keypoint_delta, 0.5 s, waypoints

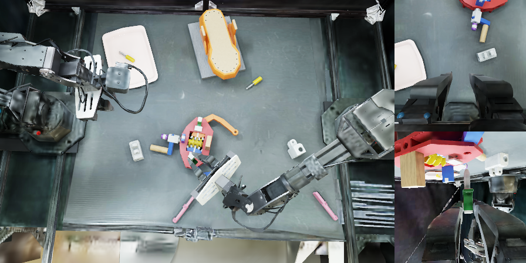R -7 824 165, -62 51 59, -69 1 -73, 11. L -213 738 292, 32 95 0, -2 0 -100, 24. Camera 937, 1 96 28, 100 -1 0

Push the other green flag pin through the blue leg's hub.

R505506498486496490502495506 L500500500500500496500500505
